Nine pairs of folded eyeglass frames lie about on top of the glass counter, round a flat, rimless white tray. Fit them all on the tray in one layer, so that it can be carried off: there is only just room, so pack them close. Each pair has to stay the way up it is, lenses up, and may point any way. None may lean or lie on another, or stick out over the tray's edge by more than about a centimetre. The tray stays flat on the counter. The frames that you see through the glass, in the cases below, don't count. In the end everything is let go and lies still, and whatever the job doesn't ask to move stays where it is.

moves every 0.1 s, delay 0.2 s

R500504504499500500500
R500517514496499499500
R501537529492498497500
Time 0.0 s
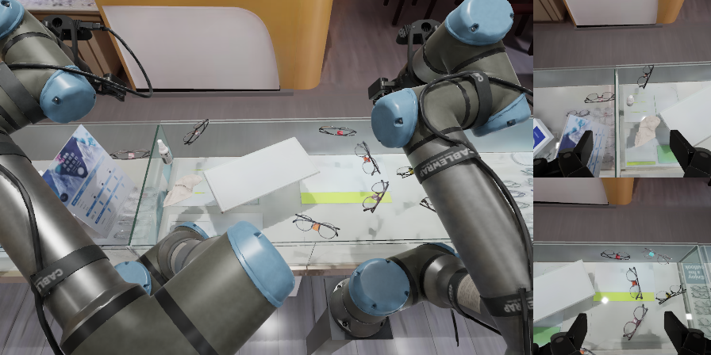C556 R573631394500588547600497504088 L403628392500588548600500499088

R504559541488497496500
R509578546486496496500
R516594545483495497500
R521606540482495498500
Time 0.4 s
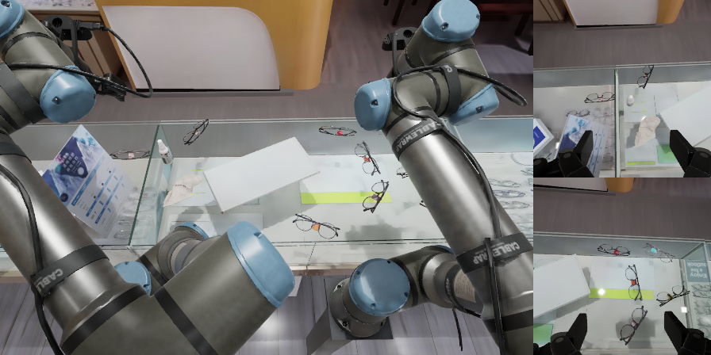C556 R574646405503592538600494507088 L403628392500588548600500499088

R526613531481495500500
R528615519483496501500
R529609507484496503500
R525594498486497503500
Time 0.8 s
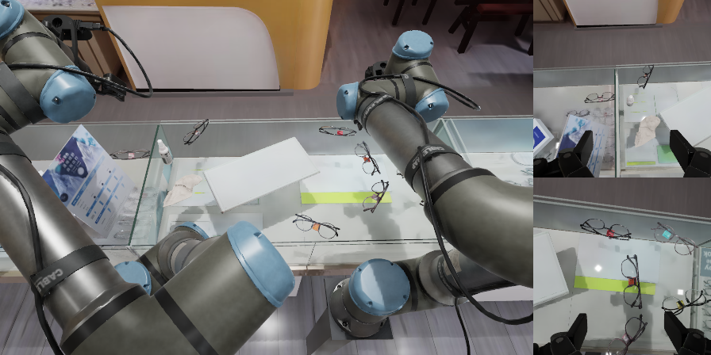C556 R581683418503598517599494514088 L403628392500588548600500499088

R520573494489497503500
R512546494493498502500
R505521497
R501505499
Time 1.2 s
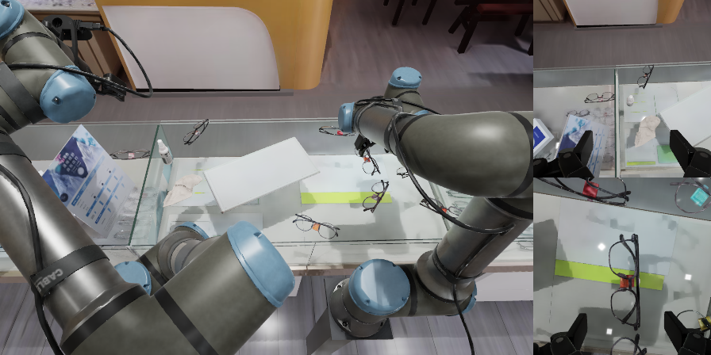C556 R590715419500600501598499519088 L403628392500588548600500499088

hold
hold
hold
R499505500501500500479
R498510500501500500479
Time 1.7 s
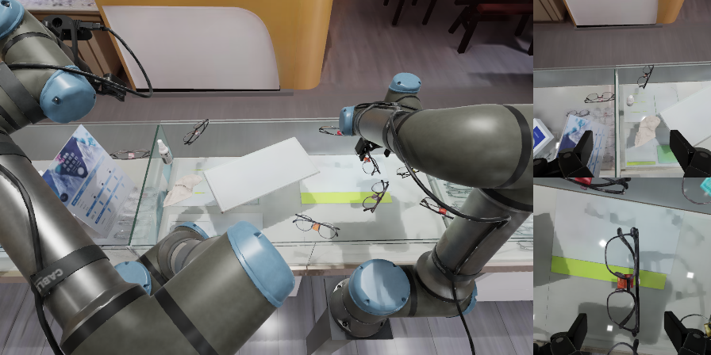C556 R590719418500600499598501520088 L403628392500588548600500499088

R498516500500500500480
R498517500
R499517500
R499516499
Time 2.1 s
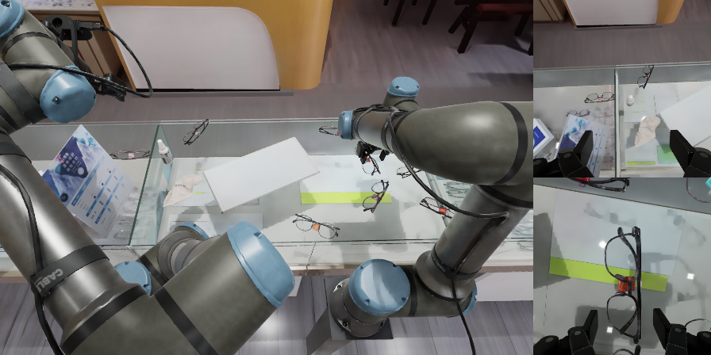C556 R590722418500600500598500519067 L403628392500588548600500499088

R499514499
R499512499
R499509500
R500508500
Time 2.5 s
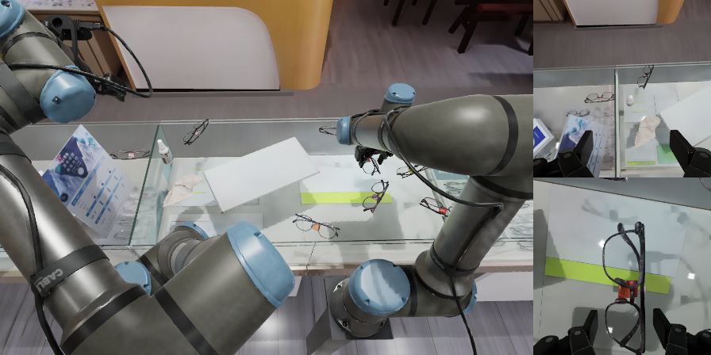C556 R590728418500600500598500519067 L403628392500588548600500499088

R500506500
R500504499
R500502499500500500460
R500501499500500500460
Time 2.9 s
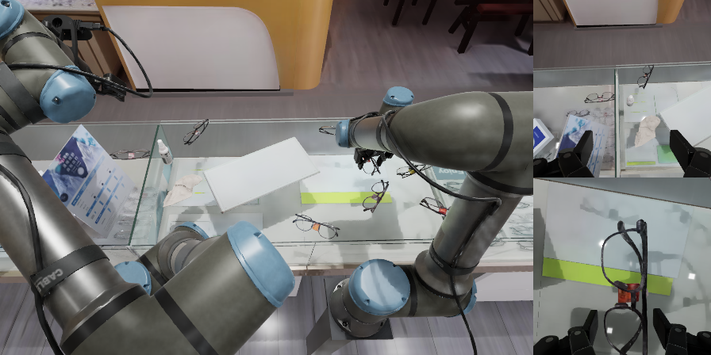C556 R590730418500600500598500519067 L403628392500588548600500499088

R500500500500500500460
R499500500500500500460
R499500499500500500460
R499500499500500500460
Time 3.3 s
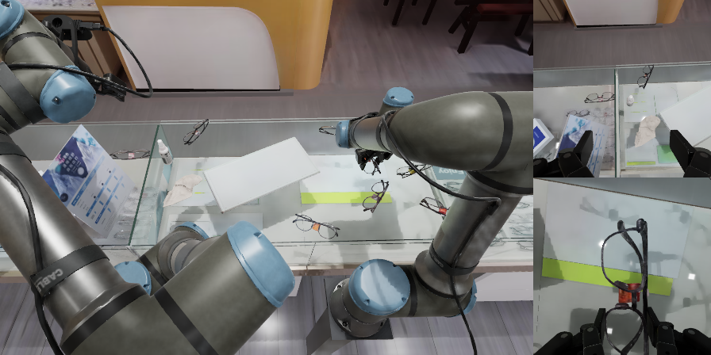C556 R590730418500600500598500519049 L403628392500588548600500499088

R500500499500500500460
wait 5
R499499499
R499493499
R500487499
R500487501
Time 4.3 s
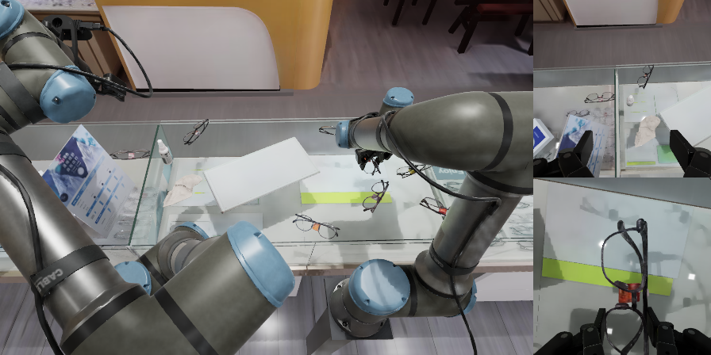C556 R590730418500600500598500519049 L403628392500588548600500499088

R500486501
R500485501
R500482501
R500482501
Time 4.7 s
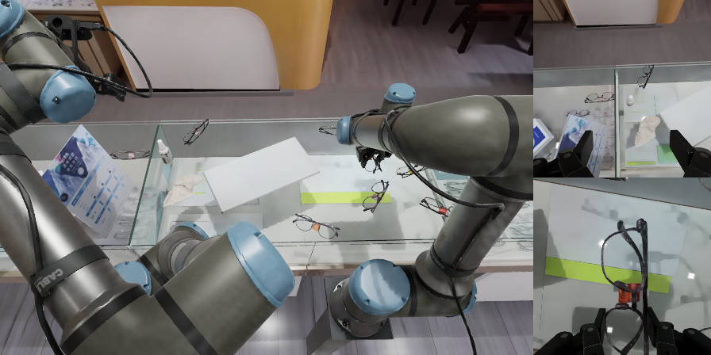C556 R590726418500600500598500519049 L403628392500588548600500499088

R500482500
R500484500
R500491500
R500496501
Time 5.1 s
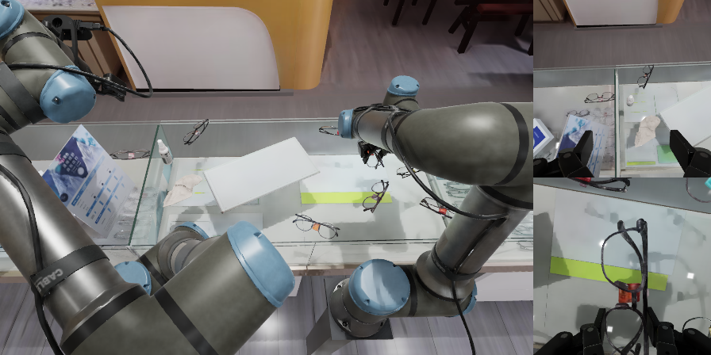C556 R590720418500600500598500519049 L403628392500588548600500499088

hold
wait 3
R494499501500497500490
R477499505500490500490
R452499508500479500490
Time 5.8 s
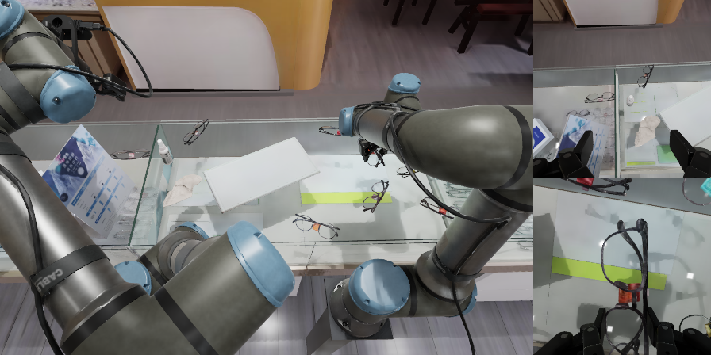C556 R590718418500600500598500520049 L403628392500588548600500499088

R426500509500468500490
R406500505500458500490
R391501498500451500490
R382500489500446500490
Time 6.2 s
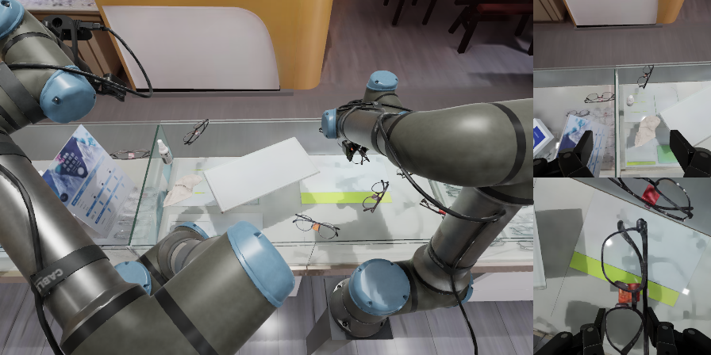C556 R571718420499600500589501546049 L403628392500588548600500499088

R378500477500444500490
R380500466500443500490
R386501455500444500490
R397500449500447500490
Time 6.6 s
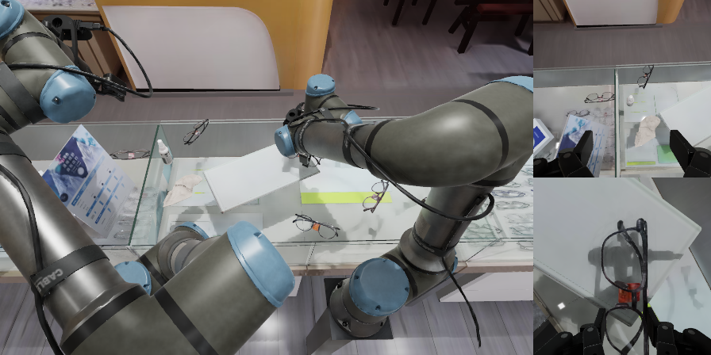C556 R529718414499600499540501592049 L403628392500588548600500499088

R412500447500453500490
R430500450500461500490
R450501459500470500490
R470500473500481500490
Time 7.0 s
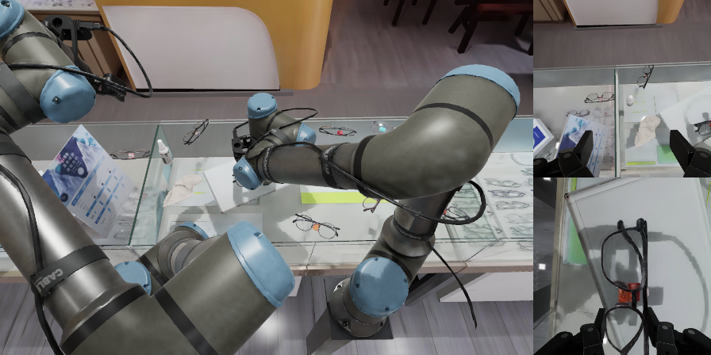C556 R493718395500600499477501597049 L403628392500588548600500499088

R487500488501491500490
R497500497
hold
hold
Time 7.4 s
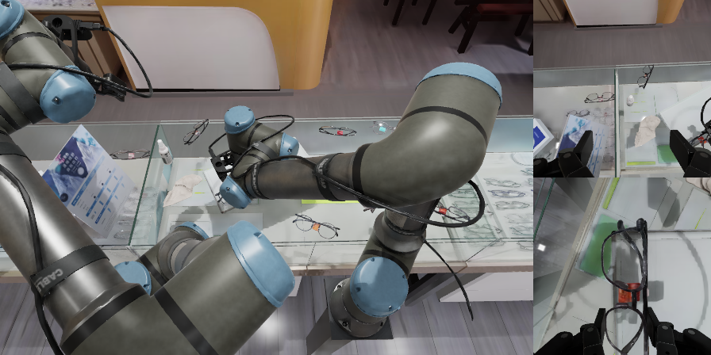C556 R483718386500600499456501590049 L403628392500588548600500499088

hold
R500505500
R500509501
R500515501
R500516500
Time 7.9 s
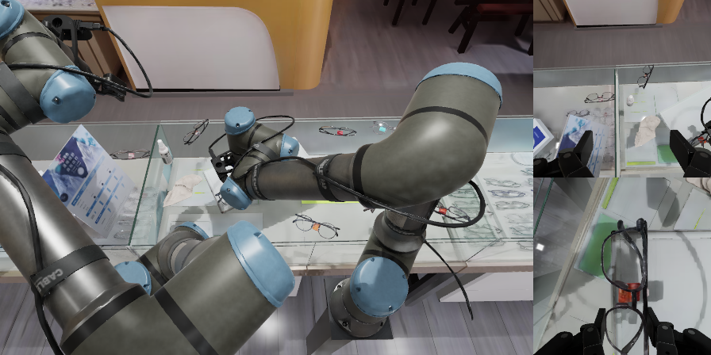C556 R483719386500600500456500590049 L403628392500588548600500499088

R501512500
R501511500
R501512500
R501515500
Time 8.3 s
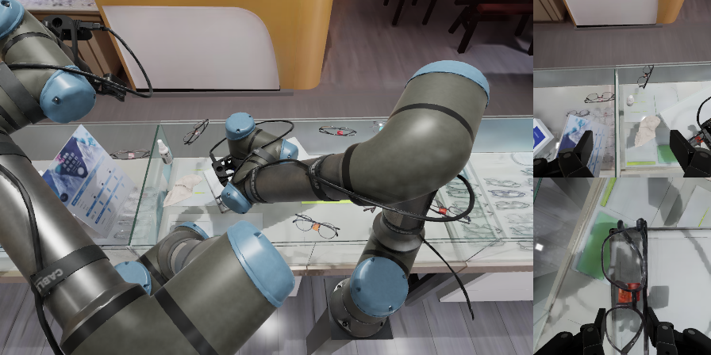C556 R483723386500600500456500590049 L403628392500588548600500499088

R501513500
R500510500
R501508500
R501506500
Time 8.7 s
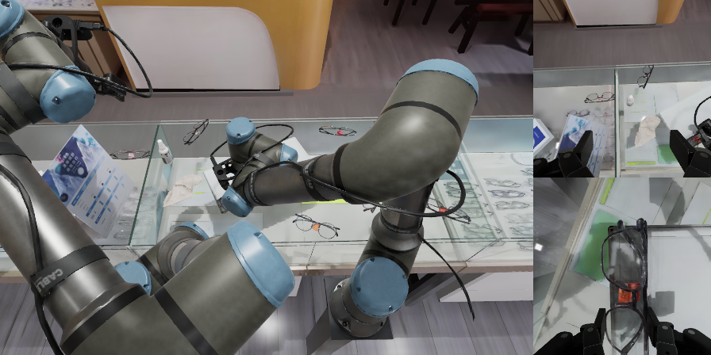C556 R483728386500600500456500590049 L403628392500588548600500499088

R501505500
R500503500
hold
R501501500500501500514
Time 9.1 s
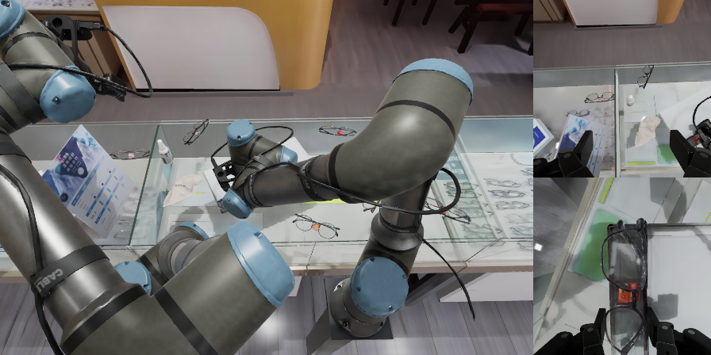C556 R483729386500600500456500590049 L403628392500588548600500499088

R501501500500501500505
R501494500500500500505
R500488500
R500483500
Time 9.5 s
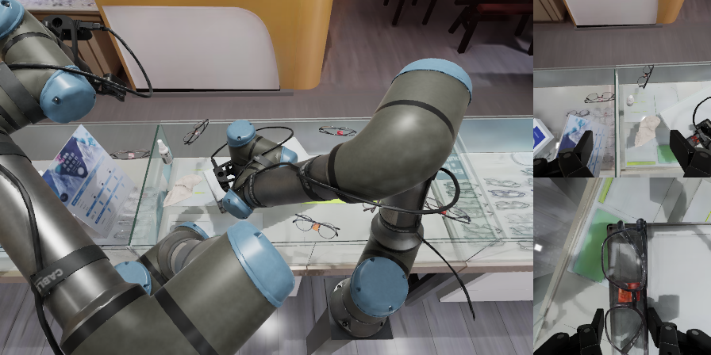C556 R483730386500600500456500590053 L403628392500588548600500499088

R499487501
R500487501
R500486501
R500482500
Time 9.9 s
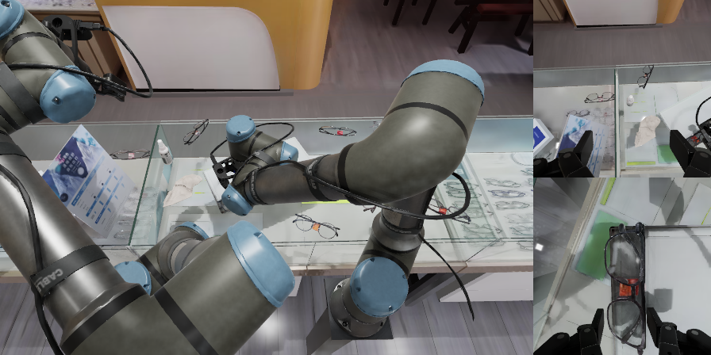C556 R483725386500600500456500590053 L403628392500588548600500499088

R499482500
R499486500
R499492501
R500497501
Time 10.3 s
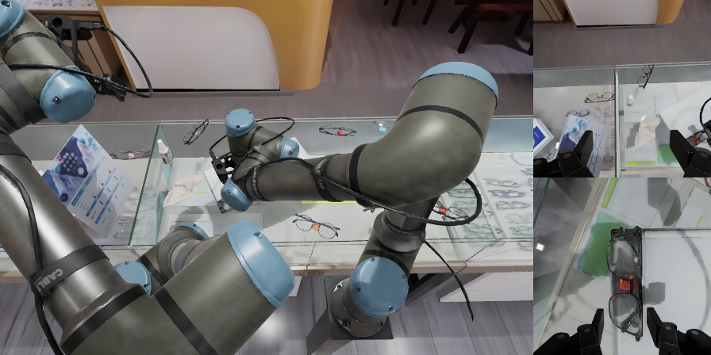C556 R483719386500600500456500590053 L403628392500588548600500499088

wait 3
R502500501
R508500505
R517500510500498500500
R529500516500496500500
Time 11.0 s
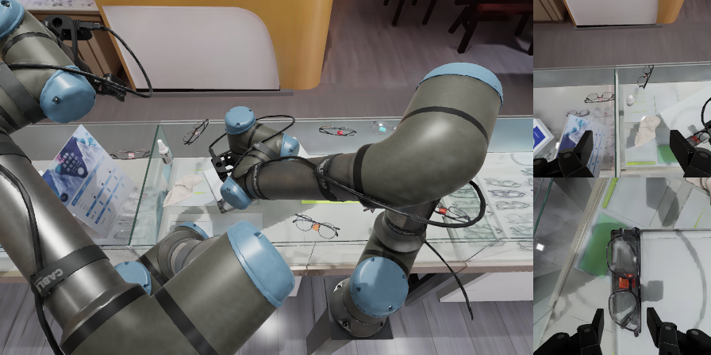C556 R484718386500600500456500590053 L403628392500588548600500499088

R538500520500494500500
R547499522500494500500
R555499523500493500500
R563499522500492501500
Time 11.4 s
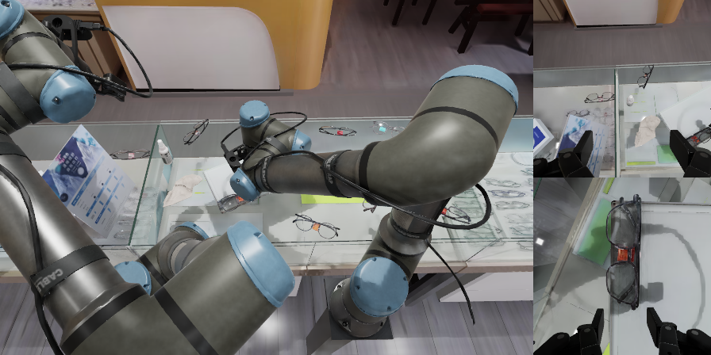C556 R494718393500600500451500587053 L403628392500588548600500499088

R569500520500491501500
R573500517500491501500
R576500513500491500500
R579500508500490500500
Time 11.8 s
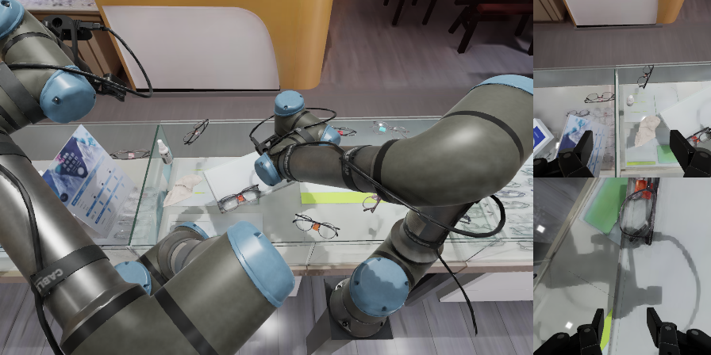C556 R516718401499600500443500582053 L403628392500588548600500499088

R580500502500490500500
R579500497500490500500
R577501493500490500500
R574501488500490500500
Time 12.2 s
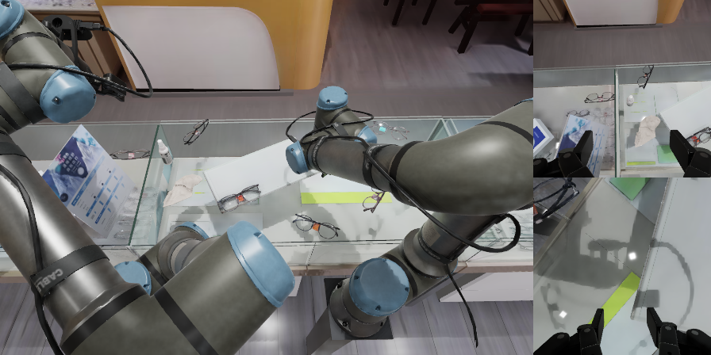C556 R545717405499600500433500574053 L403628392500588548600500499088

R569501484500491500500
R563500481500492499500
R556501481500492499500
R549501480500493499500
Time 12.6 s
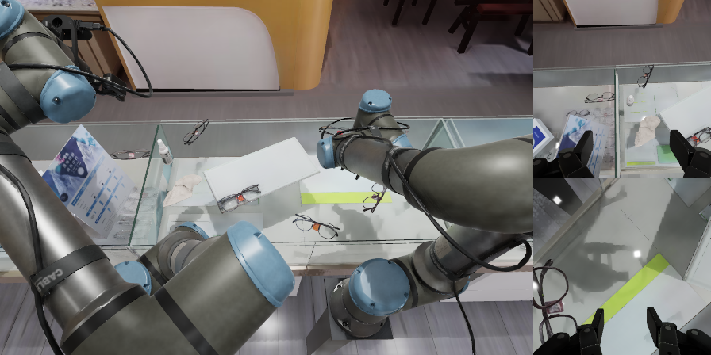C556 R571718401499600499425500566053 L403628392500588548600500499088

R541501481500494500500
R533500483500496500500
R524501487500496500500
R514501492
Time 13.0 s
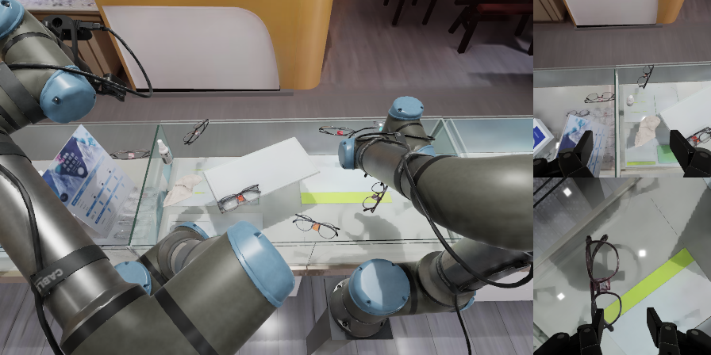C556 R589718395500600500419500559053 L403628392500588548600500499088

R506501496
hold
hold
hold
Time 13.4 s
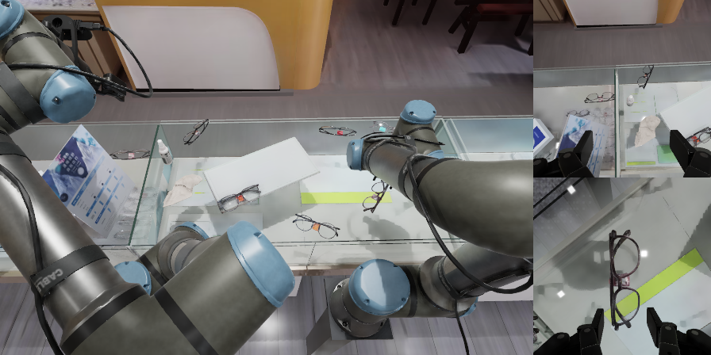C556 R594718393500600500418500557053 L403628392500588548600500499088

hold
R499506501500500500510
R499512502500500500510
R499511501500500500510
R500512500
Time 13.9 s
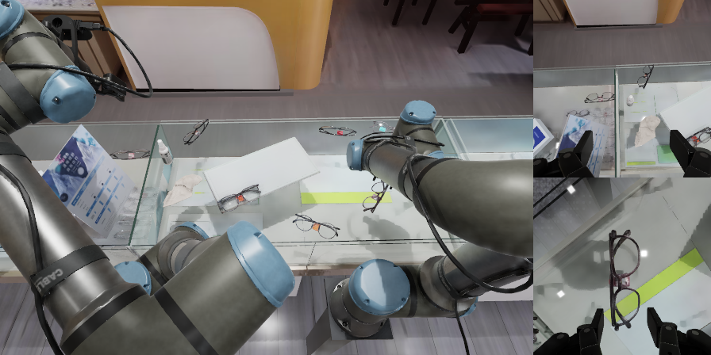C556 R594719393500600500418500557059 L403628392500588548600500499088

R500513500
R500511500
R500510500
R500512500
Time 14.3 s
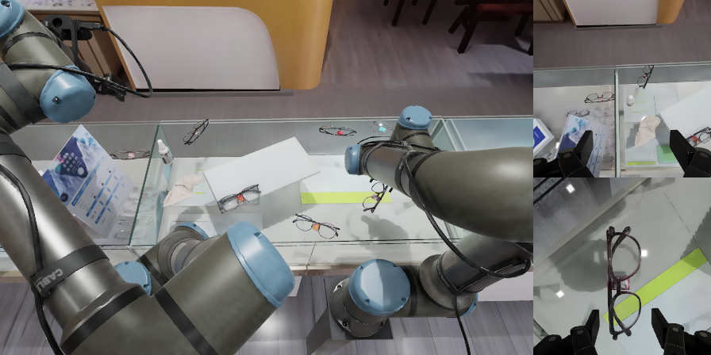C556 R594723393500600500418500557063 L403628392500588548600500499088

R500515500
R500513500
R500509500
R500508500
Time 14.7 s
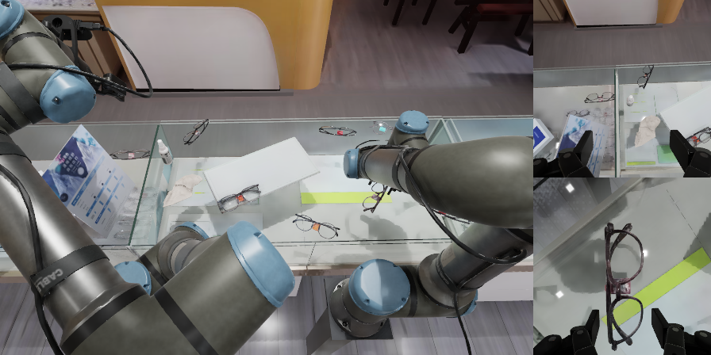C556 R594727393500600500418500557063 L403628392500588548600500499088

R500506499
R500504499
R500502500500500500460
R500501500500500500460
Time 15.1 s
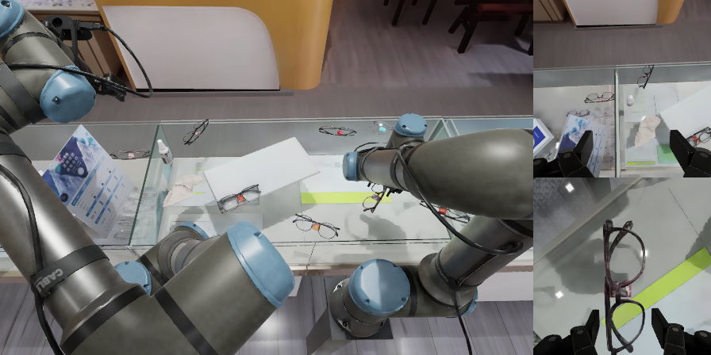C556 R594730393500600500418500557063 L403628392500588548600500499088

R500501500500500500460
R500501499500500500460
R500501499499500500460
R500501499499500500460
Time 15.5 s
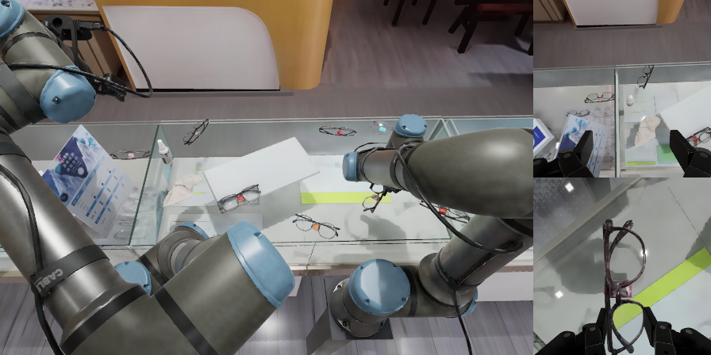C556 R594730393500600500418500557045 L403628392500588548600500499088

R500501499499500500460
hold
hold
hold
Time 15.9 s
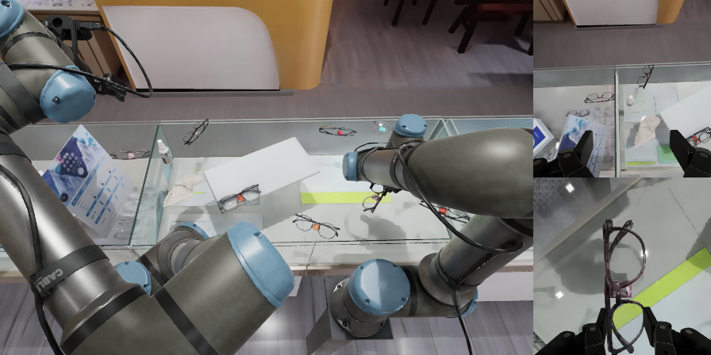C556 R594730393500600500418500557045 L403628392500588548600500499088

hold
R500500500
hold
R500494500
R500488500
R500486501
R500486501
R500486501
R500483501
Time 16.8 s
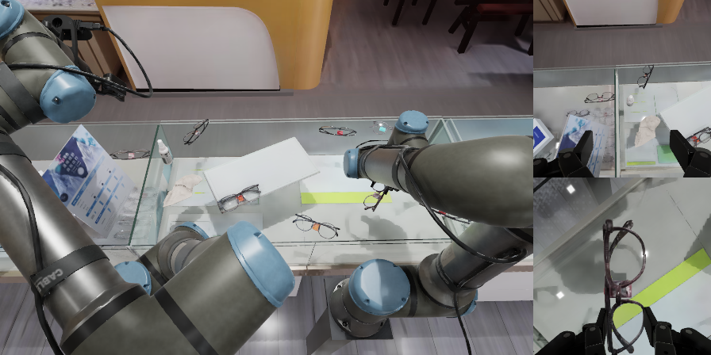C556 R594727393500600499418501557045 L403628392500588548600500499088

R500482501
R500482501
R500485501
R500491501
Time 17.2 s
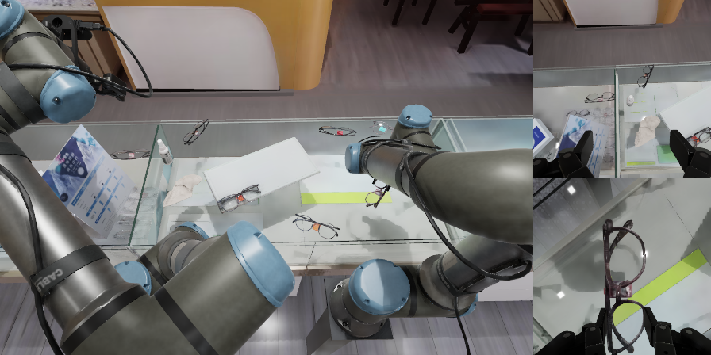C556 R594721393500600499418501557045 L403628392500588548600500499088

R500497501
hold
hold
hold
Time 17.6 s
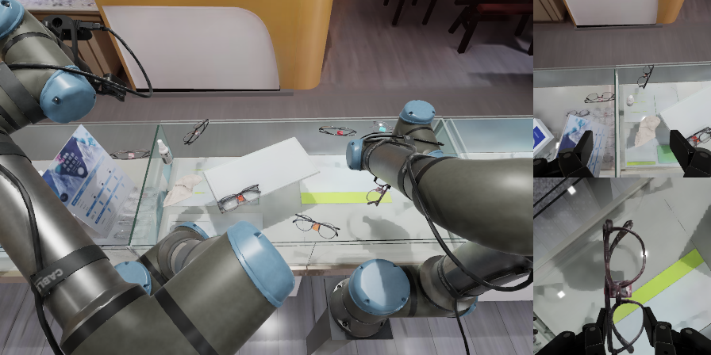C556 R594718393500600499418500557045 L403628392500588548600500499088

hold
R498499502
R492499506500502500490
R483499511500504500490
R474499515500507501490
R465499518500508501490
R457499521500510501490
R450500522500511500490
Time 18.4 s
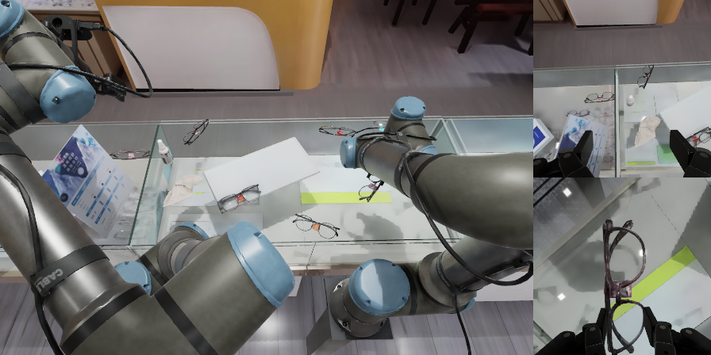C556 R587718397500600500421500561045 L403628392500588548600500499088

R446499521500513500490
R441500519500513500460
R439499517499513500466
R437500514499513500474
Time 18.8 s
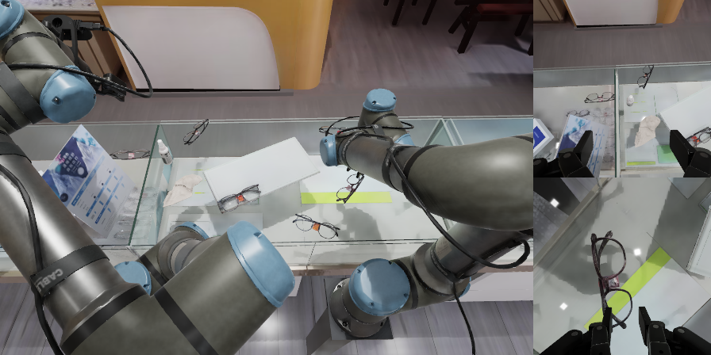C556 R569718404499600500431499572030 L403628392500588548600500499088

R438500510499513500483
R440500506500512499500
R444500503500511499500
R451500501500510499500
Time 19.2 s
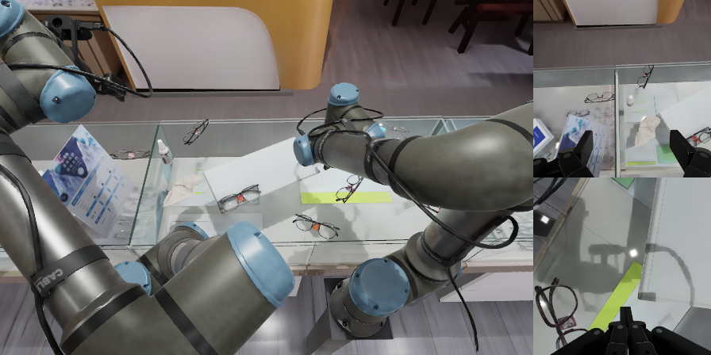C556 R546718408499600499444500583000 L403628392500588548600500499088

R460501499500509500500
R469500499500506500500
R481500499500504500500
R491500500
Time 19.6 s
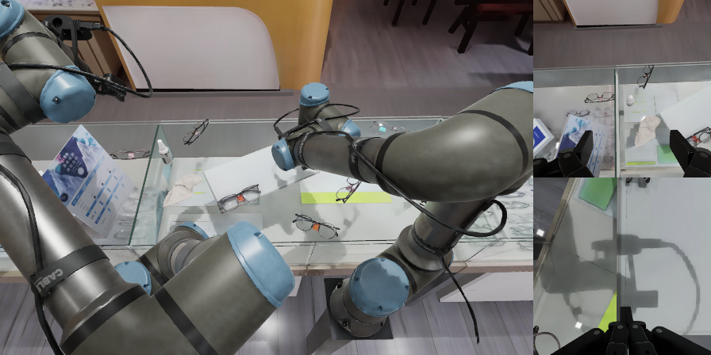C556 R530718408500600499454501589000 L403628392500588548600500499088

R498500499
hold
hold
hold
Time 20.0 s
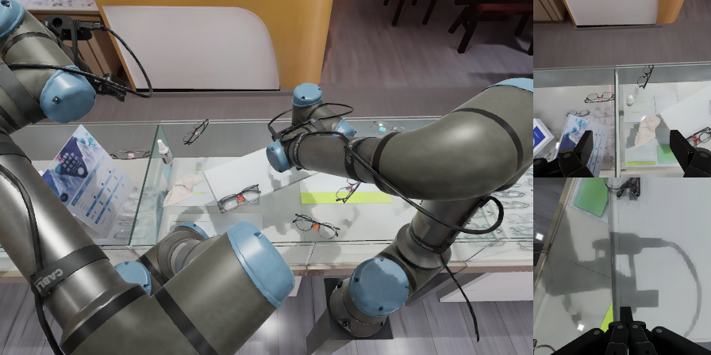C556 R526718408500600499456501590000 L403628392500588548600500499088

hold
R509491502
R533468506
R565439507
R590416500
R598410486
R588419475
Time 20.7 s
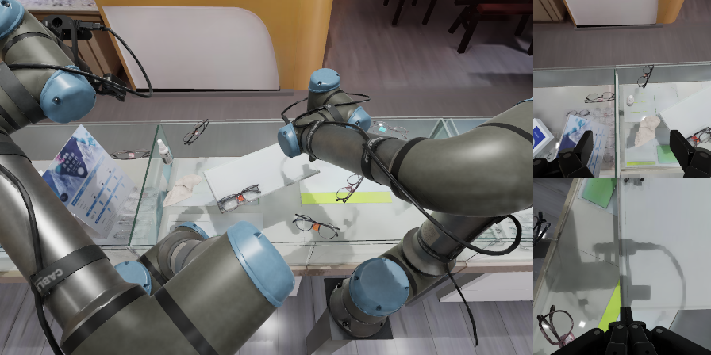C556 R540704409500600499456501590000 L403628392500588548600500499088

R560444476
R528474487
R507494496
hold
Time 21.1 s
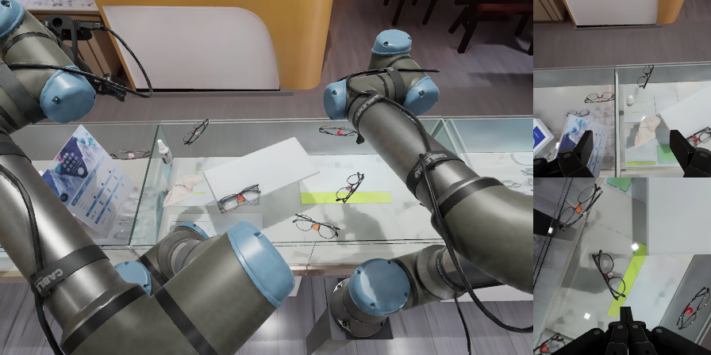C556 R568678403500600499456501590000 L403628392500588548600500499088

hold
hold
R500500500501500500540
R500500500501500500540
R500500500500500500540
